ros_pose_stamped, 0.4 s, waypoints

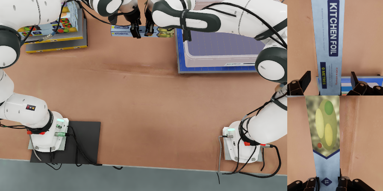R 449 16 280, -1 23 -97, -100 -2 1, 33. L 448 53 283, 0 -25 -97, 100 2 0, 80. Camera -196 -1 1142, 33 1 -94, 5 -100 0
right_pose: {position: {x: 0.4486, y: 0.0158, z: 0.2799}, orientation: {x: -0.708, y: 0.697, z: 0.084, w: 0.078}}
right_gripper: {position: 0.0328}
left_pose: {position: {x: 0.4481, y: 0.0527, z: 0.2826}, orientation: {x: 0.694, y: 0.709, z: -0.087, w: 0.089}}
left_gripper: {position: 0.0799}

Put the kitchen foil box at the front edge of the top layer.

right_pose: {position: {x: 0.4484, y: 0.0156, z: 0.2803}, orientation: {x: -0.708, y: 0.696, z: 0.085, w: 0.081}}
right_gripper: {position: 0.0000}
left_pose: {position: {x: 0.4482, y: 0.0531, z: 0.2825}, orientation: {x: 0.694, y: 0.709, z: -0.089, w: 0.090}}
left_gripper: {position: 0.0400}
